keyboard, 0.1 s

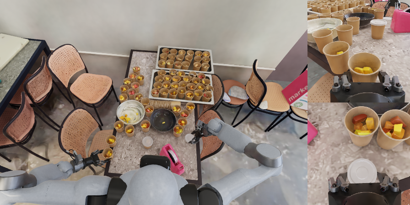R 298 1289 553, -35 93 14, 37 0 93, 74. L -279 1258 415, 73 50 47, 54 0 -84, 64. Camera 1298, 2 83 56, 100 -2 0

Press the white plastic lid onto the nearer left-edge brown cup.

R> r3 w1 x9 L> x10
